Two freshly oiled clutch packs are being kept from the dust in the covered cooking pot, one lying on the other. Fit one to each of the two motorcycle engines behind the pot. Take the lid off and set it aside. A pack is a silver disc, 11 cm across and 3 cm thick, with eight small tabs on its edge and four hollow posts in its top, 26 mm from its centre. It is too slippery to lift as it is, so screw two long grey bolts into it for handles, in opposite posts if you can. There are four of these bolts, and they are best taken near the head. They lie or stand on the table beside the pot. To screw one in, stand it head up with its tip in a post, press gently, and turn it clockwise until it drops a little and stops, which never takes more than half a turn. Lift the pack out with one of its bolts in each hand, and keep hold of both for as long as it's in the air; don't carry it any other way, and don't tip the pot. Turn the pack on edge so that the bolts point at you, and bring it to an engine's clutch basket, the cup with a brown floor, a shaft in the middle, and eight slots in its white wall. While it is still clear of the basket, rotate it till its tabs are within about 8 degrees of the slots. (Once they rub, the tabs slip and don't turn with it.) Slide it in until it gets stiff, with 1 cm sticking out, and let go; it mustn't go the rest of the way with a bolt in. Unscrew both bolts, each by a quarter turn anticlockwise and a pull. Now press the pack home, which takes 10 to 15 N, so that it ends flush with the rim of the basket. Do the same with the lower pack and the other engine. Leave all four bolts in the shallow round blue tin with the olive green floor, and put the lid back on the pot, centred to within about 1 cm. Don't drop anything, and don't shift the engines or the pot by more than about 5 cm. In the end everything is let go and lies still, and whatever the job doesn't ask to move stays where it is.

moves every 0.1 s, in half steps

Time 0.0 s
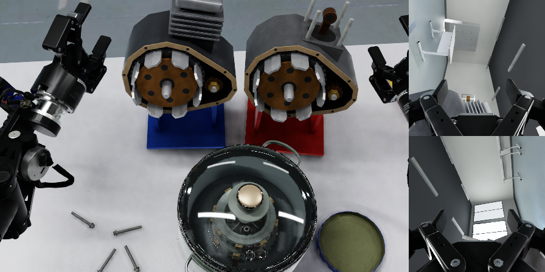C563 R571659390469485594527404494088e594647269 L446654388541491591487401496087e419640271

L498504492492500496500
L499506484486500493500
L494510470479502489500
L492514460471502484500
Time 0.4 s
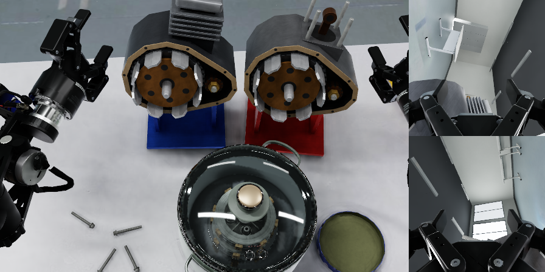C563 R571659390469485594527404494088e594647269 L446657384541500591480403509087e413639266

L490514455467502484500
L494514456467504484500
L494512456469502486495
L496510454469502486495
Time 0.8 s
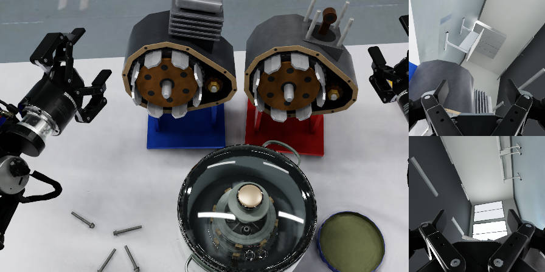C563 R571659390469485594527404494088e594647269 L446660375544518588469411533085e404635259

L507504450469502486495
L515498449469502488500
L531490444472502491500
L537484444476502491500
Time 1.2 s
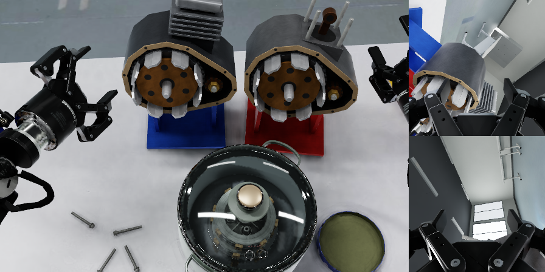C563 R571659390469485594527404494088e594647269 L451660364547533582462424552081e399630254

L532486458484502493500
L532484464486500497500
L540482456482500497500
L551472451484502495500
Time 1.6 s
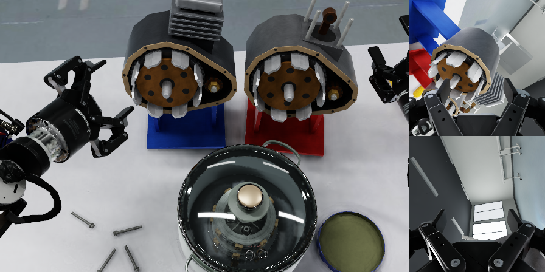C563 R571659390469485594527404494088e594647269 L457658356548541578459432561081e397627253

L551470453484502495500
L551472453484502495500
L551470453486502495500
L534480470492502498500
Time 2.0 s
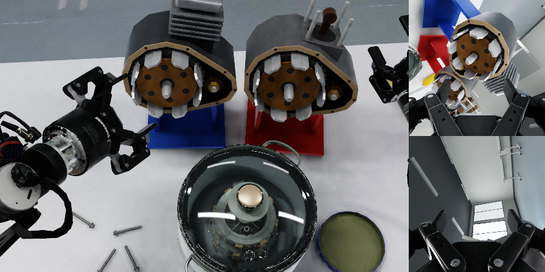C563 R571659390469485594527404494088e594647269 L468653345550549572457442569081e397624254

L536480470492502498495
L544482458484500495495e505476520
L557474453484502493500e502438528
L529482476492502500500
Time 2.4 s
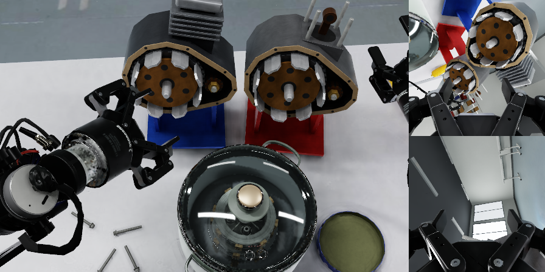C563 R571659390469485594527404494088e594647269 L476651337552555566455452575077e398618258

L525488475492500502500
L542498460482498497500
L544494460484502499500
L542502464482500499500
